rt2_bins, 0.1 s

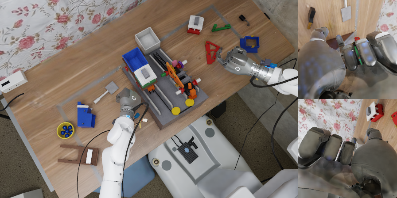R 456 -279 215, 81 -43 -40, -58 -73 -37, 35, tips -63 -139 237, -59 -182 237, -29 -143 139, -8 -143 134, 11 -149 126. L 535 208 127, 38 31 -87, 73 -67 8, 24, tips -63 150 220, -62 183 221, -33 153 124, -12 156 120, 8 161 112. Camera 275 271 1205, 20 -14 -97, -58 -81 0

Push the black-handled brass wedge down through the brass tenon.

0 128 128 128 128 128 128 156 128 128 128 128 128 128 128 128 128 128 128 128 128 128 128 126 126 117 130 129 139 183 128 128 128 128 128 128 128 128 128 128 128 128 128 128 128
